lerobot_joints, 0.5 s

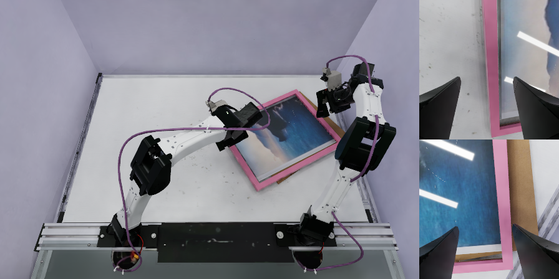R joints -21 122 110 -56 -23 -40, 457 -440 115, 46 24 -86, 40 -92 -4, 63. L joints -54 121 111 -61 -28 -77, 323 -50 119, 53 6 -84, 40 -89 20, 62. Camera -156 28 934, 51 0 -86, 0 -100 0
{"right_j1.pos": -21.2, "right_j2.pos": 121.8, "right_j3.pos": 109.6, "right_j4.pos": -56.2, "right_j5.pos": -23.1, "right_j6.pos": -40.3, "right_grip.pos": 67, "left_j1.pos": -54.0, "left_j2.pos": 121.3, "left_j3.pos": 111.1, "left_j4.pos": -61.1, "left_j5.pos": -27.5, "left_j6.pos": -76.6, "left_grip.pos": 67}

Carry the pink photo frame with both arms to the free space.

{"right_j1.pos": -21.8, "right_j2.pos": 130.6, "right_j3.pos": 119.7, "right_j4.pos": -62.3, "right_j5.pos": -19.9, "right_j6.pos": -45.7, "right_grip.pos": 67, "left_j1.pos": -54.6, "left_j2.pos": 128.5, "left_j3.pos": 119.0, "left_j4.pos": -66.0, "left_j5.pos": -24.2, "left_j6.pos": -80.2, "left_grip.pos": 67}
